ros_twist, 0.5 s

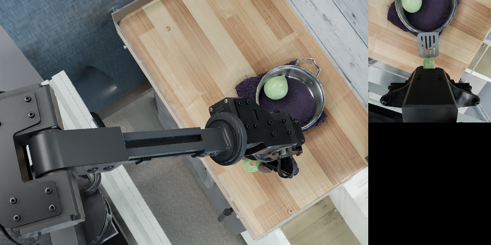R 243 -58 77, 0 0 -100, 42 -91 0, 21. Camera 98 -118 770, 12 21 -97, 86 -51 0

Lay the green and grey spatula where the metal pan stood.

twist: {linear: {x: 0.052, y: 0.133, z: -0.003}, angular: {x: 0.00, y: 0.00, z: 0.00}}
gripper: {position: 0.000}
